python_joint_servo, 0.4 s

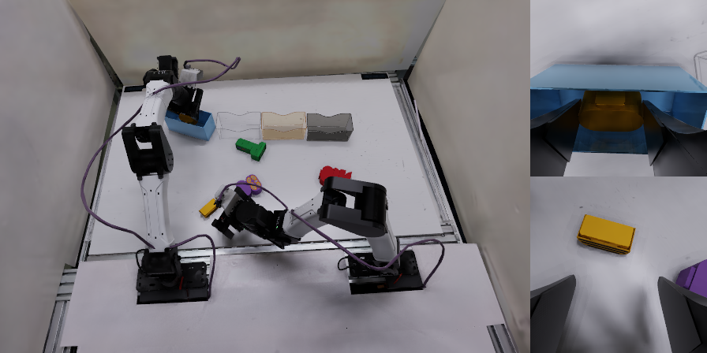R joints 74 115 49 41 20 2, 184 148 40, 56 73 -39, 82 -56 12, 85. L joints -1 146 137 -55 9 20, 564 284 73, 43 -17 -89, -38 -92 -1, 63. Camera -191 27 936, 48 -1 -88, -5 -100 -2
right.servo_j([1.289, 2.007, 0.862, 0.708, 0.347, 0.036])
right.gripper.move(0.085)
left.servo_j([-0.014, 2.546, 2.382, -0.964, 0.160, 0.343])
left.gripper.move(0.063)

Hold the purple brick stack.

right.servo_j([1.048, 1.776, 0.935, 0.302, -0.146, -0.297])
left.servo_j([-0.012, 2.583, 2.389, -0.983, 0.161, 0.344])
left.gripper.move(0.048)
